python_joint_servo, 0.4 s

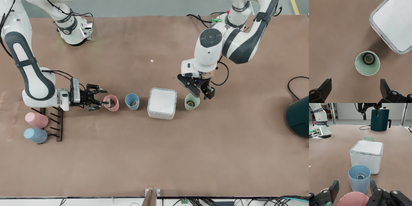R joints 1 25 7 -118 72 109 -141, 518 -226 177, -16 90 -40, 98 18 1, 57. L joints -15 10 -20 -116 15 128 7, 517 234 232, 11 9 -99, -75 -65 -14, 84. Camera 873 34 1054, -35 -1 -94, 0 100 -2
right.servo_j([0.016, 0.436, 0.118, -2.055, 1.256, 1.896, -2.466])
right.gripper.move(0.057)
left.servo_j([-0.259, 0.169, -0.342, -2.026, 0.259, 2.242, 0.128])
left.gripper.move(0.084)

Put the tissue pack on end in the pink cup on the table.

right.servo_j([0.017, 0.431, 0.117, -2.061, 1.234, 1.885, -2.449])
right.gripper.move(0.058)
left.gripper.move(0.085)
